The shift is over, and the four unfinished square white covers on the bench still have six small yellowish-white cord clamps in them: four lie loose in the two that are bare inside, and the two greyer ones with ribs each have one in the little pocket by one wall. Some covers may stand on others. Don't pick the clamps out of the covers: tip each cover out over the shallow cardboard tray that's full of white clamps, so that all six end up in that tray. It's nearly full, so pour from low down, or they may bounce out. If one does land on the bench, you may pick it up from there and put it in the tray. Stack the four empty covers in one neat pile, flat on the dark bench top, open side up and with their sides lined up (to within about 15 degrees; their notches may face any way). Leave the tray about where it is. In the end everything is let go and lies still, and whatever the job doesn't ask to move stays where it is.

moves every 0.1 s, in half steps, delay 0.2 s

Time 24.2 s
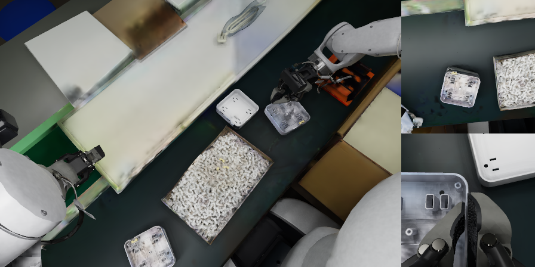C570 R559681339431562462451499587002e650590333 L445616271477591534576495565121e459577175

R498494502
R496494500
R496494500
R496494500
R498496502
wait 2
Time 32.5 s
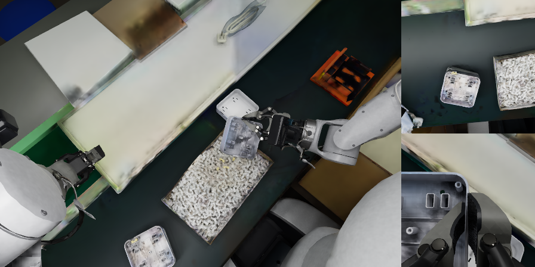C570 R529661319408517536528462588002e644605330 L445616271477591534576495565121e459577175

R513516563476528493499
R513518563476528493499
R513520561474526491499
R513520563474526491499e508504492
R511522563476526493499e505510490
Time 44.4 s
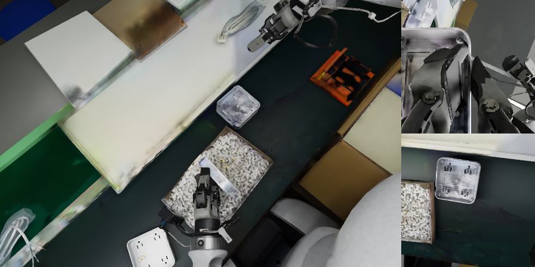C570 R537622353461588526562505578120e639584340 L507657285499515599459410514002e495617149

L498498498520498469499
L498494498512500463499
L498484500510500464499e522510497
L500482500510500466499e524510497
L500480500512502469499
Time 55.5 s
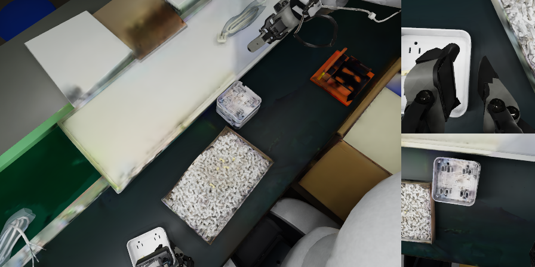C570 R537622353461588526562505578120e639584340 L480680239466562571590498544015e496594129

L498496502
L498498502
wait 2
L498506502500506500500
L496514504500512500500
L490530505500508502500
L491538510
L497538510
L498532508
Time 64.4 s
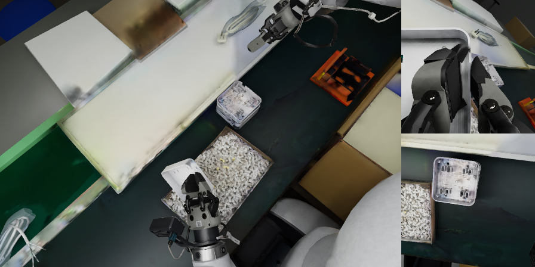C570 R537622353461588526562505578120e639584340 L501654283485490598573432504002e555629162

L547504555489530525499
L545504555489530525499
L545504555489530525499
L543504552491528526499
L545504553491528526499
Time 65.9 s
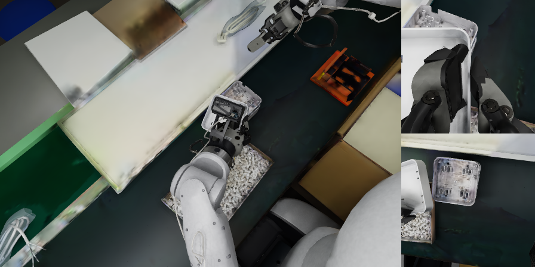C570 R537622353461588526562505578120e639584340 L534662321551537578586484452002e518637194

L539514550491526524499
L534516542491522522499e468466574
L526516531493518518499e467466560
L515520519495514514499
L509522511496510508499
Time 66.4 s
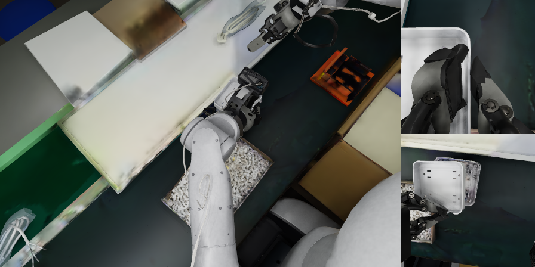C570 R537622353461588526562505578120e639584340 L543666332557554562576495435002e510631213

L508522506498506506499
L506516506498506504499e481484517
L508514504498506504499e477482515
L500516504498504506499
L502518502498504504499
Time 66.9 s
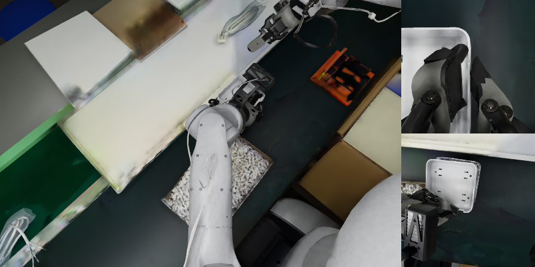C570 R537622353461588526562505578120e639584340 L545671335558559556571497429002e507627220

L504516504498504504499
L504508502
L504502500e486490505
Le486492501
hold
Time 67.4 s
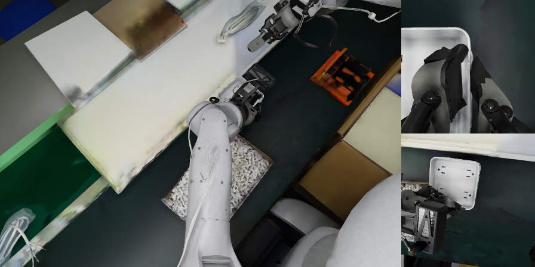C570 R537622353461588526562505578120e639584340 L546674335558561554569498428002e505624223

hold
hold
hold
hold
L500500500500500500540
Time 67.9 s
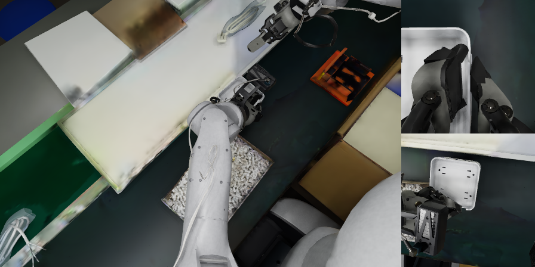C570 R537622353461588526562505578120e639584340 L546674335558562553569499427002e503624223

L500500500500500500540
L496476498500500500540
L494450494500500500540
L471432476498500504540e459492478
L450432455496500508540e444490465
L435434442493500512540
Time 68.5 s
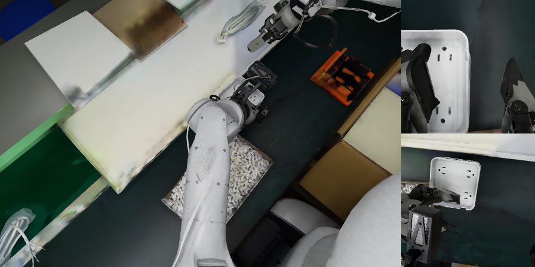C570 R537622353461588526562505578120e639584340 L545668333558563552569497427065e501623221

L435430438493500510534
L431428438493500512519
L429430438493500512507
L431428438493500512500
L429428438493500512500
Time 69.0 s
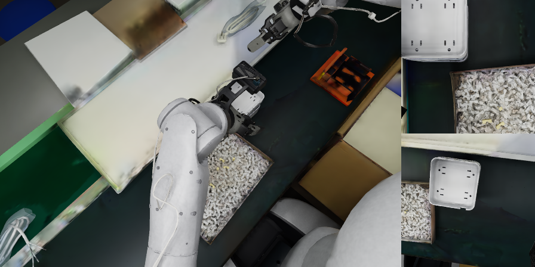C570 R537622353461588526562505578120e639584340 L531654319553571547569497427120e489621212

L437434445493500512500e432442464
L441440451493498510500e432434466
L464468470498500508500
L486488491
hold
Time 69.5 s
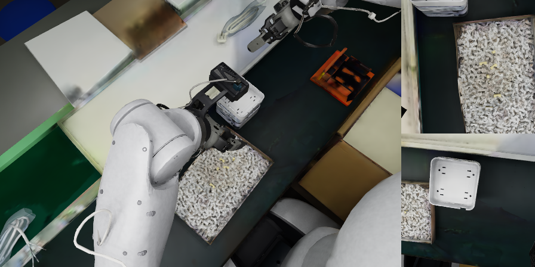C570 R537622353461588526562505578120e639584340 L514637303546578542569497428120e473609203

hold
hold
hold
hold
hold
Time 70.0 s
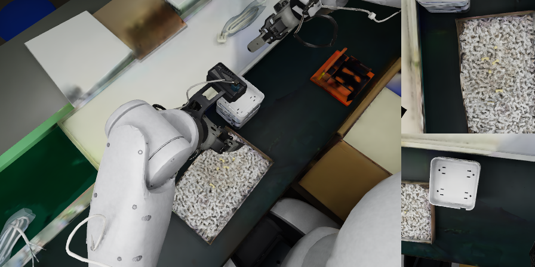C570 R537622353461588526562505578120e639584340 L513636303546579542569498428120e472608203

hold
hold
hold
hold
hold
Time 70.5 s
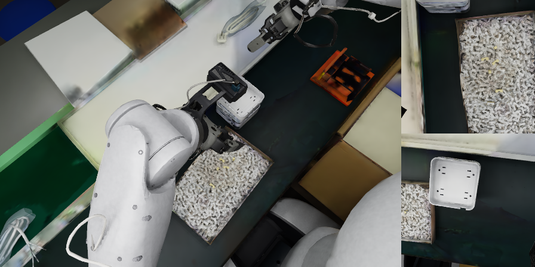C570 R537622353461588526562505578120e639584340 L513636303546579542569498428120e472608203

hold
hold
hold
hold
hold
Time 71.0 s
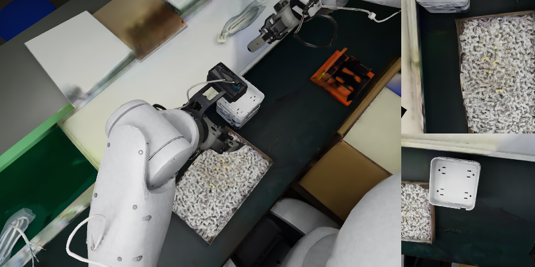C570 R537622353461588526562505578120e639584340 L513636303546579542569498428120e472608203

done
